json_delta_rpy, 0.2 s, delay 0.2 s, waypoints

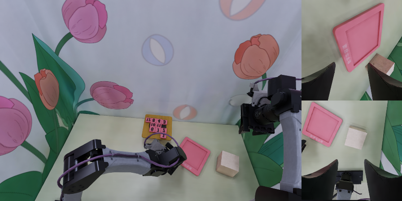R 272 -360 304, 44 0 -90, -4 -100 -1, 49. L 239 -123 68, 62 -32 -71, 51 -52 68, 59. Camera -103 -6 815, 70 5 -71, 8 -100 1

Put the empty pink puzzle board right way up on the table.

{"right": {"position": {"x": 0.5, "y": 0.3, "z": 0.4}, "rotation": {"roll": -0.3, "pitch": 0.3, "yaw": 0.0}}, "left": {"position": {"x": -7.3, "y": -8.6, "z": 20.7}, "rotation": {"roll": -2.6, "pitch": -1.2, "yaw": -1.3}, "grip": 0.69}}
